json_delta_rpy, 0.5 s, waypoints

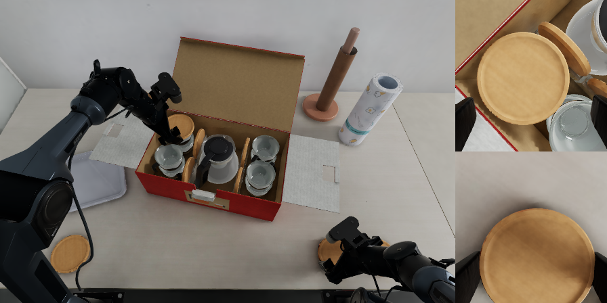R 133 -297 15, 27 16 -95, 52 -85 0, 93. L 440 150 167, 27 -28 -92, -84 -54 -8, 99. Camera 0 -1 718, 54 -1 -84, -1 -100 1

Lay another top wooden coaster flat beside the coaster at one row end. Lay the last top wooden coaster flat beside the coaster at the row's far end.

{"right": {"position": {"x": 0.1, "y": 0.0, "z": 0.0}, "rotation": {"roll": -0.1, "pitch": -0.1, "yaw": -0.1}, "grip": 0.88}, "left": {"position": {"x": 6.3, "y": -3.4, "z": 8.5}, "rotation": {"roll": -1.3, "pitch": -1.0, "yaw": -3.0}, "grip": 1.00}}
